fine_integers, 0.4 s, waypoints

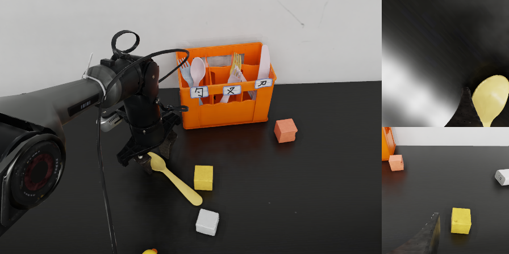R 170 -317 126, 92 -11 -38, -10 -99 5, 100. L 403 128 15, -4 -4 -100, 71 -70 0, 44. Camera 18 38 558, 66 2 -75, -1 -100 -4
16993,-31694,12558,25326,-899,16892,9980,40260,12763,1484,28807,12024,-745,4424

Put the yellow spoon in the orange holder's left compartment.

16998,-31700,12573,25320,-898,16894,9980,40206,13019,1159,28898,11801,-558,2986
